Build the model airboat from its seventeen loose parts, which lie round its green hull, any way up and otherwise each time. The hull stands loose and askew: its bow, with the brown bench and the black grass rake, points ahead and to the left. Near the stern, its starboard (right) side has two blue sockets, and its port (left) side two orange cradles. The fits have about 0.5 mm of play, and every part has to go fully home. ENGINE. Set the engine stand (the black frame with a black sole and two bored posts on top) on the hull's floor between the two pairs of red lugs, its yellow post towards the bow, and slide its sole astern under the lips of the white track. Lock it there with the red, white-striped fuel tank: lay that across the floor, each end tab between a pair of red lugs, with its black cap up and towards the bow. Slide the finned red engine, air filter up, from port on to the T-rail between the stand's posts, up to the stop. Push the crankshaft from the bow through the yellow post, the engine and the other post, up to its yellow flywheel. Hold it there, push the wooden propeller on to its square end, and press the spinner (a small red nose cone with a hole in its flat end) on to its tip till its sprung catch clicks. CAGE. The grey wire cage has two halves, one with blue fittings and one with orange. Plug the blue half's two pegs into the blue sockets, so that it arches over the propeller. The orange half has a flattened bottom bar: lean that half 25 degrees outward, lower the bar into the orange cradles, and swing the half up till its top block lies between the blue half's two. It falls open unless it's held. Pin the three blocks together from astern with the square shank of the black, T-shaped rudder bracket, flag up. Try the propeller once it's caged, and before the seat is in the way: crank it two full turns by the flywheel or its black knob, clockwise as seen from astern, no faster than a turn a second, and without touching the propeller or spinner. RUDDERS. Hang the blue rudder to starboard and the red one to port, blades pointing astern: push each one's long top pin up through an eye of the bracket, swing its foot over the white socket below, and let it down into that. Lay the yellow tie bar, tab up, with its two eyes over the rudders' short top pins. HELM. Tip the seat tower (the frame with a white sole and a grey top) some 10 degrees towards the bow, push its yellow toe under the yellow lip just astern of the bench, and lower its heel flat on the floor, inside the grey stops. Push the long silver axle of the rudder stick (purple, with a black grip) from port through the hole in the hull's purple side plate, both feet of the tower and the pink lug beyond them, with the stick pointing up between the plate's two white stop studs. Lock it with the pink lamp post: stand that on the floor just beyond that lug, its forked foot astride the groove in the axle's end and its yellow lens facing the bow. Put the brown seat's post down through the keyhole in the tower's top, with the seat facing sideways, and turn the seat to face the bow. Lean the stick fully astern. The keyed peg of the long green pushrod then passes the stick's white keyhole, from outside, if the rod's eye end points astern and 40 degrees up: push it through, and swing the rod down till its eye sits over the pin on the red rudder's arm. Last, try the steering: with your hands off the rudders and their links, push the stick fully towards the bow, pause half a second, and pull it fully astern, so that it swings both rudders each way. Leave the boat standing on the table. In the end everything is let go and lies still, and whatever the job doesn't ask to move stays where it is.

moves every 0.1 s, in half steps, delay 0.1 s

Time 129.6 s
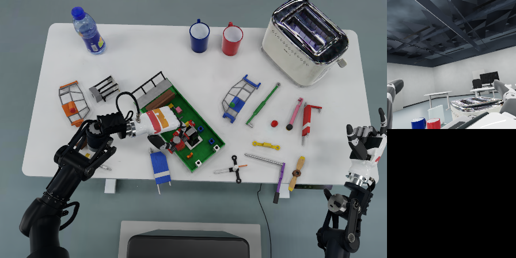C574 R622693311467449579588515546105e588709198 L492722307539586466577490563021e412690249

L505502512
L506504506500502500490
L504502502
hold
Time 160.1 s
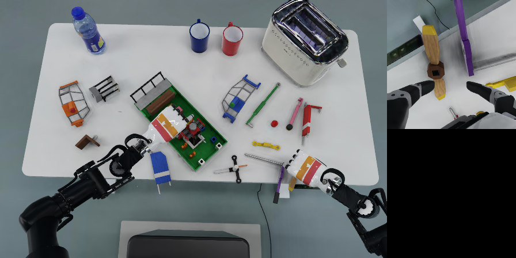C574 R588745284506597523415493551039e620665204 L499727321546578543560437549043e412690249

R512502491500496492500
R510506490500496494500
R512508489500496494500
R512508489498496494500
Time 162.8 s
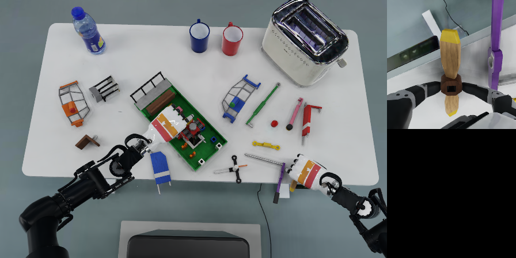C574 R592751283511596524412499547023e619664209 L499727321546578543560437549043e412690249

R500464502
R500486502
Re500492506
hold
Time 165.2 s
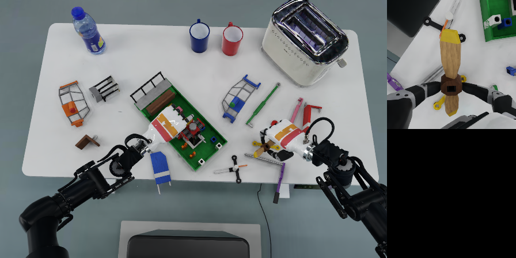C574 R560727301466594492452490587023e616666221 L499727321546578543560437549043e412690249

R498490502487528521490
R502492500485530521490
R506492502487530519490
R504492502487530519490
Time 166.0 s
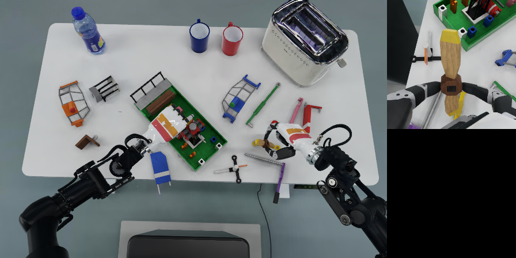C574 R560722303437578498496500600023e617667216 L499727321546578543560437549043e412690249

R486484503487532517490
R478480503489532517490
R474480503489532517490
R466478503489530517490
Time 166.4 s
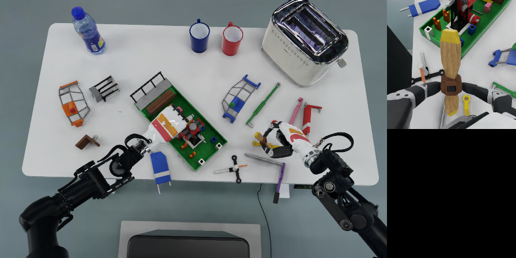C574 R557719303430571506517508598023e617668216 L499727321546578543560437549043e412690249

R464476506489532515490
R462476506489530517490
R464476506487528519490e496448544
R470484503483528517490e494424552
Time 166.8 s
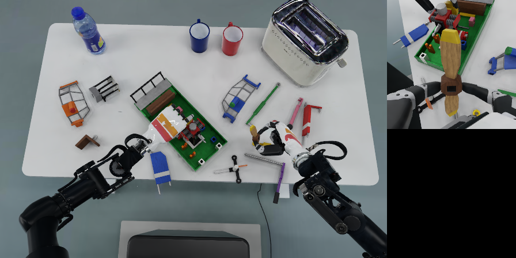C574 R549715304423561518540524589023e615668221 L499727321546578543560437549043e412690249

R480478507485526513490
R478482505485524517490
R480490503483524519490
R482498501479522519490
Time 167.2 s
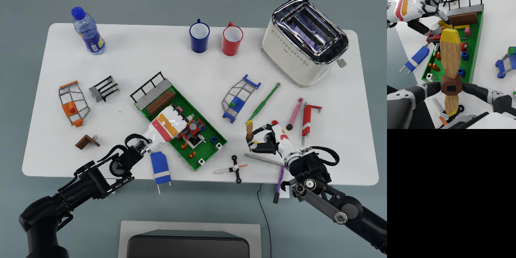C574 R546713304420554525552541575023e613658229 L499727321546578543560437549043e412690249

R486500501477520519490
R488502501479520521490
R490504500479520521490
R488508499477520523490e492494510
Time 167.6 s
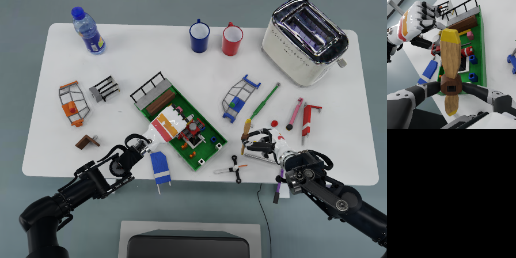C574 R543713304416546529553560559023e611656232 L499727321546578543560437549043e412690249

R486508499477518523490
R480512499481518523490
R474514497481520527490
R468524493481520529490e492518508
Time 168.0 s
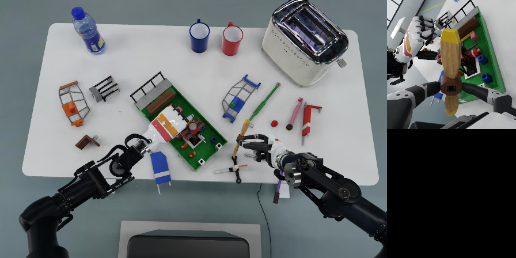C574 R539715303413537533549576544023e610658233 L499727321546578543560437549043e412690249

R464526494483520529490e490520510
R456532492487520527490
R448534490491520528490
R466526489493512518490
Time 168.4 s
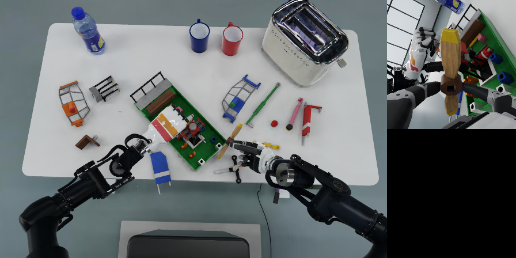C574 R530721302413520545535590528023e608664235 L499727321546578543560437549043e412690249

R470524489495510514490
R466522493495512516490e488522507
R463526488493510516490
R476516493497506512490
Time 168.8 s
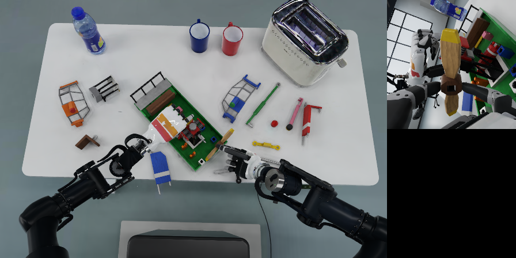C574 R524724300415513551528593523023e606669236 L499727321546578543560437549043e412690249

R482516499498504508490
R486514505498504504490e489494517
R486514505498504504490e489484521
R488510509
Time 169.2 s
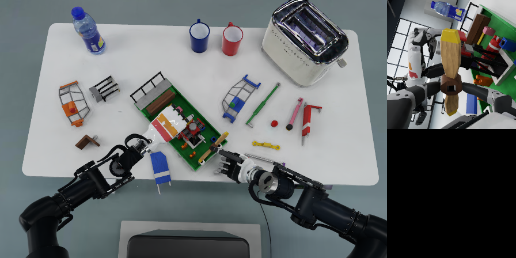C574 R520728300416509553523595520023e604672237 L499727321546578543560437549043e412690249

R488510507500500502490
R488510505500502504490
R490510504e491490516
R494510502e491480518
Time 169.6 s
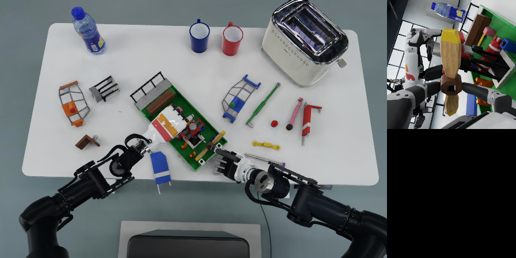C574 R518729301416507554521596520023e603672239 L499727321546578543560437549043e412690249

R498502504
hold
hold
hold
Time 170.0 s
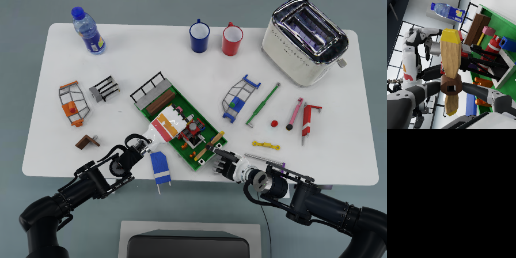C574 R517730301416507554521596520023e601670242 L499727321546578543560437549043e412690249

R496500504496502498490
R492502506492502498490
R490498510
R491498512e485476523
R491498512e483470525
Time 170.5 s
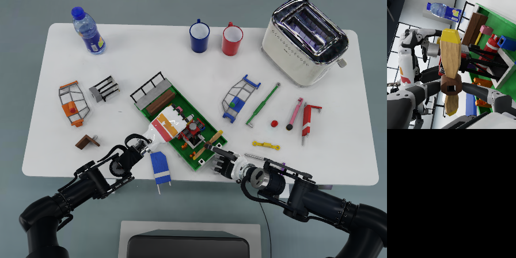C574 R516730302417509555521597515023e599669244 L499727321546578543560437549043e412690249

R491498512
R493498512
R492500510
R494500508e485478517
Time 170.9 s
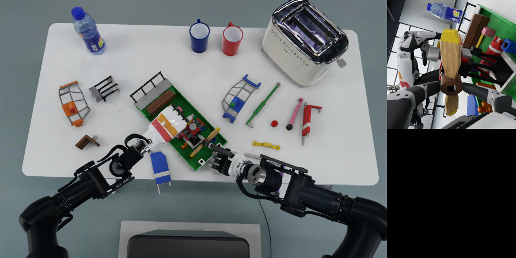C574 R514730305417509555522596517023e597666247 L499727321546578543560437549043e412690249

R494500506e485474519
R500500500500500500490
R500500500
hold
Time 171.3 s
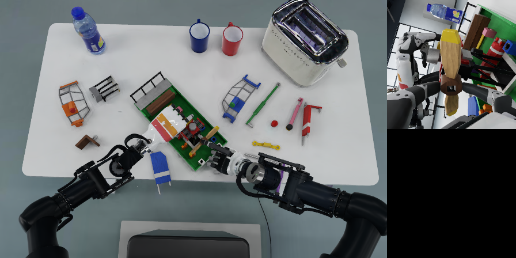C574 R514730305417509555521596516023e595663249 L499727321546578543560437549043e412690249

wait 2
R500502500500500496490
R500502500502498494490
R498500502
R496500504e487480513
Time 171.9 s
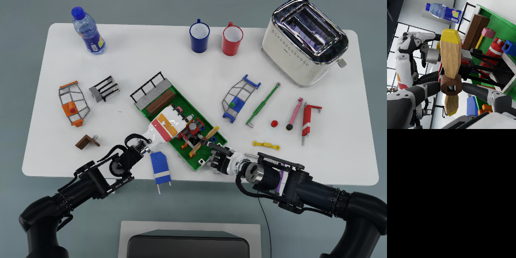C574 R513730305417510555523596516023e595663249 L499727321546578543560437549043e412690249

R494500506e483476515
R496500506
R500500500
R500500500
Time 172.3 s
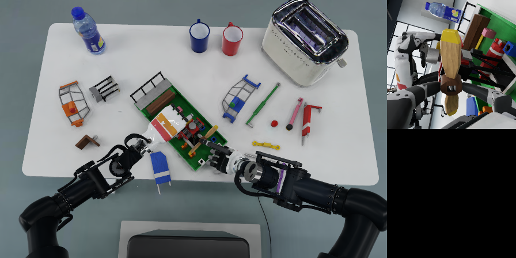C574 R513730306417511555523596517023e593660251 L498727322546578543560437550043e412690249

hold
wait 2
R500500500498502500490
R498500502
R496500506e486484511
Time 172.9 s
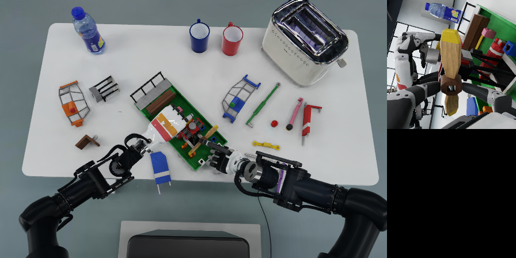C574 R513730306417511555523596516023e593660251 L498727322546578543560437550043e412690249

R494500508e483482513
R500500500500500500490 L504500498
R500500500 L506500496
L504500496
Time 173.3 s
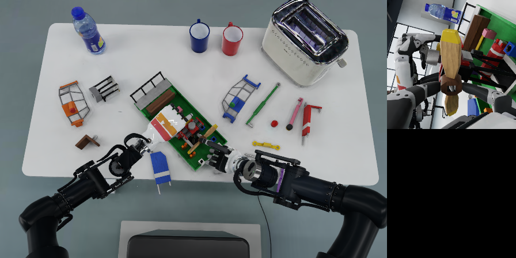C574 R512730307417511555523596515023e591657252 L498727322546578543560437550043e412689249

L504500498
L504500498
R498500502502498498490 L504500498
R496500504502498496490 L504500498
R494502506 L504500496
R500500500 L504500496
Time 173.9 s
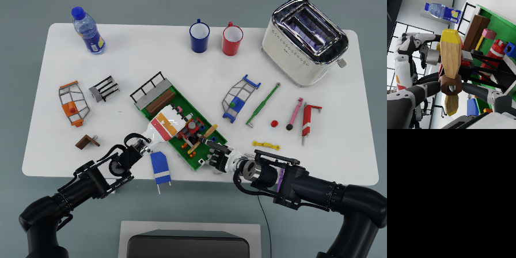C574 R512730307417511555524596516023e591657252 L498727322545578543560437550043e412689249

R500500500 L506500494
R502500500 L506500494
R502498498 L506500496
R502498498 L506500496
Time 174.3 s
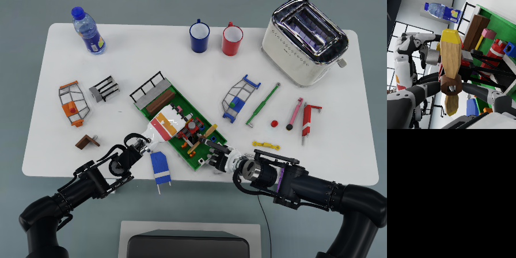C574 R512730307417512555524596516023e591657252 L498727322546578543560437550043e412689249

L506500496
L504500496
L504500496
R504500498 L504500496
R506500496498500500490 L504500496
R506500498
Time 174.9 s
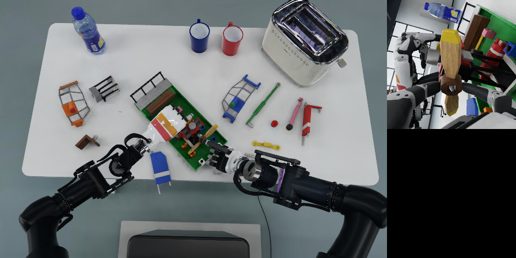C574 R513730306417512555524596516023e591657252 L498727322546578543560437550043e412690249

hold
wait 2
R504500500
R506500498
R502500500
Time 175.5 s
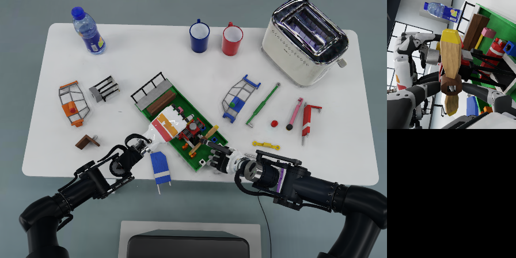C574 R513730306417512555524596515023e592657252 L499727321546578543560437549043e412690249

R496500504
R494500506
R494500508e484488511
R500500500
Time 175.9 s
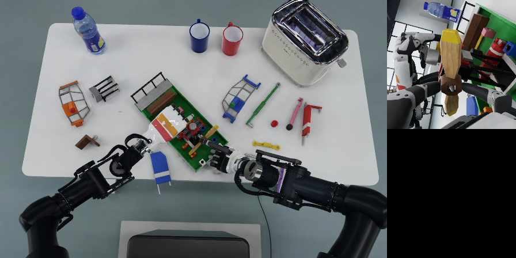C574 R513730306417512555524596514023e592656252 L499727322546578543560437550043e412690249

R500500500
hold
hold
hold
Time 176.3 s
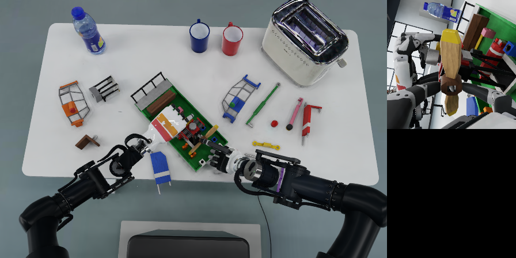C574 R513730306417512555524596515023e591655253 L499727321546578543560437549043e412690249

R502500498
R504500496
R504502498
R504504500
R502504500
R502504500
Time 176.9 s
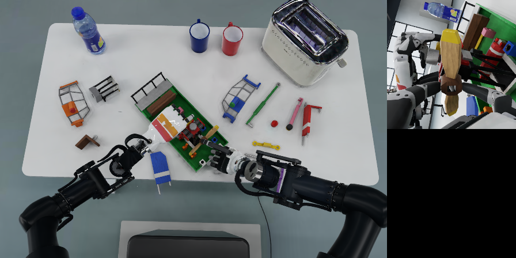C574 R513730306417512554524596515023e591655253 L499727321546578543560437549043e412690249

R502504500
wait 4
R502502500498502502490
hold
R500502502
R498502504
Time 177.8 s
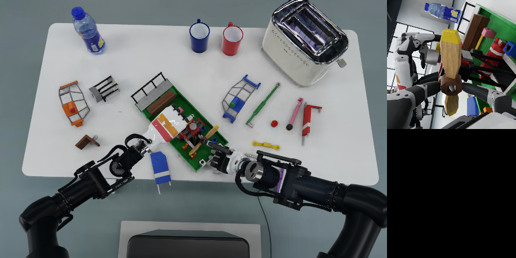C574 R513730306417511555523596515023e591655252 L499727321546578543560437549043e412690249

R500500500
R500500500
R500498498
hold
hold
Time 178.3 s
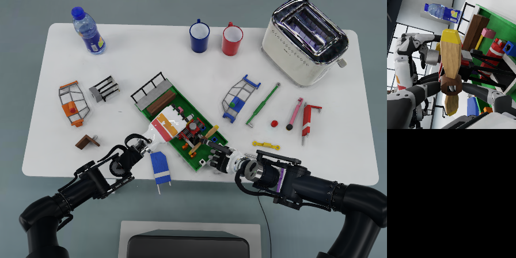C574 R513730306417511555523596515023e591655252 L499727321546578543560437549043e412690249

R504496496502500498490
R506494492
R502494494
R500496500
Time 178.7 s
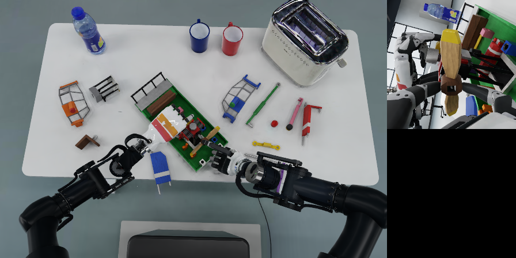C574 R514730305418512555524596515023e592655252 L499727321546578543560437549043e412690249

R498496500
R498496500
R498496500
R498496500
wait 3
R496498502
R496498504
R494498506
R492498508
R490498508
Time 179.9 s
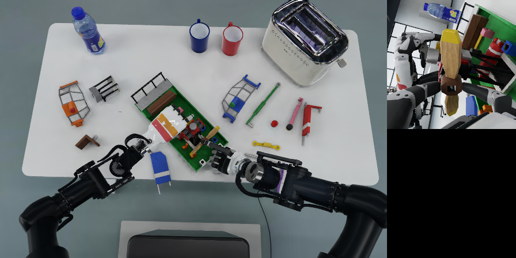C574 R514730306417512555524596515023e591655253 L499727321546578543560437549043e412690249

R492498508
R492498508e486490509
R500500500
R500500500500500500490
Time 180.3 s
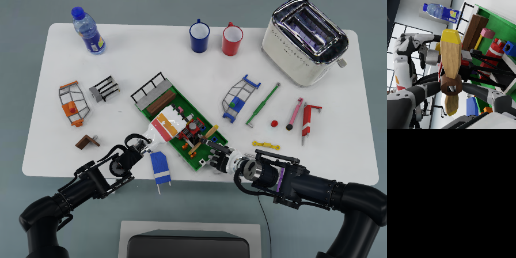C574 R513730306417512555524596515023e590654253 L499727322546578543560437550043e412690249

hold
hold
hold
hold
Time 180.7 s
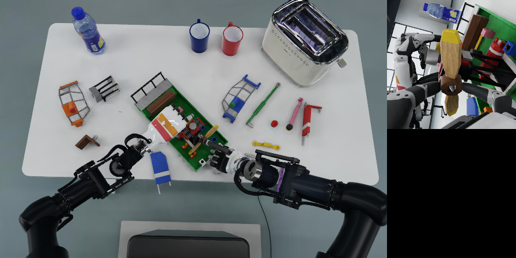C574 R513730306417512555524596514023e590654253 L499727321546578543560437549043e412690249

R502502498502500498490
R504502496
R502502496
hold
hold
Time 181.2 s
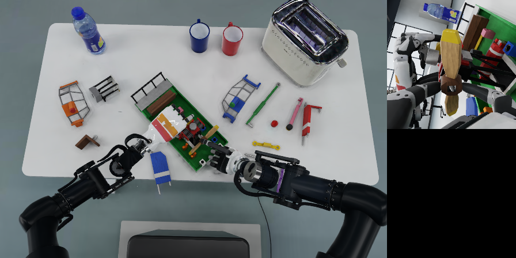C574 R513730306418512555525596515023e590654253 L499727321546578543560437549043e412690249

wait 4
R498502502
R496502504
R494502504
R500500500
R500500500
R500500498
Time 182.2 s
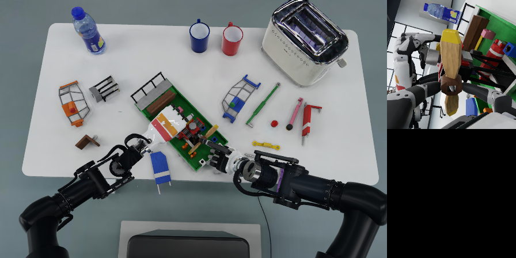C574 R513730306418512555525596515023e590654253 L499727321546578543560437549043e412689250

hold
R502500498
R502500496 L500500500498500502490
L500500500490500510490
L500500502485500519490
L498498502483500523490
L498498502485500521490e497458524
